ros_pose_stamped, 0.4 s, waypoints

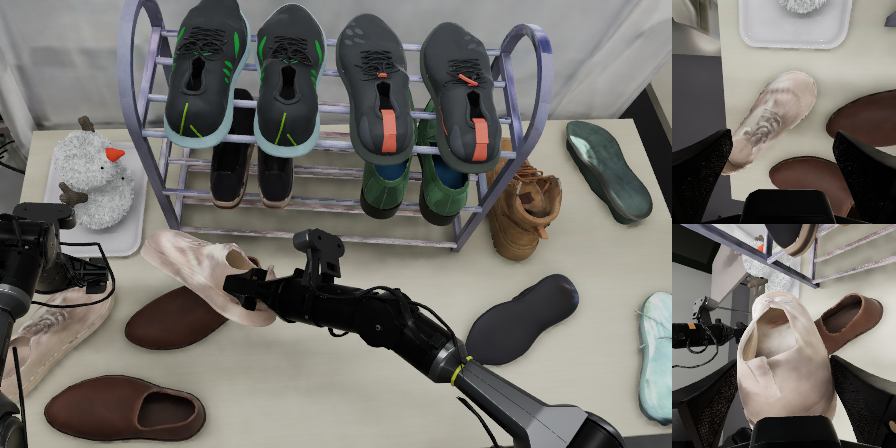R 271 42 267, 39 73 -57, 7 -64 -77, 86. L 321 353 175, 13 17 -98, 4 -99 -16, 99. Camera -3 6 1046, 43 -10 -90, -5 -99 9
right_pose: {position: {x: 0.2709, y: 0.0416, z: 0.2674}, orientation: {x: -0.884, y: 0.051, z: -0.194, w: 0.422}}
right_gripper: {position: 0.0862}
left_pose: {position: {x: 0.3211, y: 0.3535, z: 0.1745}, orientation: {x: -0.994, y: -0.013, z: -0.064, w: 0.084}}
left_gripper: {position: 0.0994}

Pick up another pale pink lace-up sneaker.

right_pose: {position: {x: 0.2707, y: 0.0419, z: 0.2677}, orientation: {x: -0.884, y: 0.051, z: -0.194, w: 0.422}}
right_gripper: {position: 0.0455}
left_pose: {position: {x: 0.2940, y: 0.3850, z: 0.1376}, orientation: {x: -0.982, y: 0.141, z: 0.044, w: 0.114}}
left_gripper: {position: 0.0997}
